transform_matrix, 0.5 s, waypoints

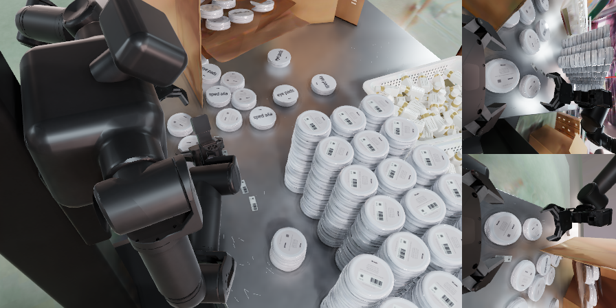R 186 197 46, -6 82 -57, 100 7 -1, 107. L 165 336 47, 35 -74 -57, -90 -43 0, 106. Camera 16 -551 1016, 22 56 -80, 93 -35 1
right matrix: -0.030 0.998 -0.059 0.186 0.572 0.065 0.818 0.197 0.820 -0.010 -0.572 0.046; gripper: 0.107
left matrix: 0.245 -0.904 0.351 0.165 -0.515 -0.428 -0.742 0.336 0.821 0.001 -0.571 0.047; gripper: 0.106

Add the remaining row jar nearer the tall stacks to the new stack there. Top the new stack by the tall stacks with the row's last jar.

right matrix: -0.054 0.996 -0.074 0.178 0.566 0.091 0.819 0.213 0.822 0.002 -0.569 0.044
left matrix: 0.247 -0.903 0.352 0.165 -0.515 -0.429 -0.742 0.334 0.821 0.002 -0.571 0.042
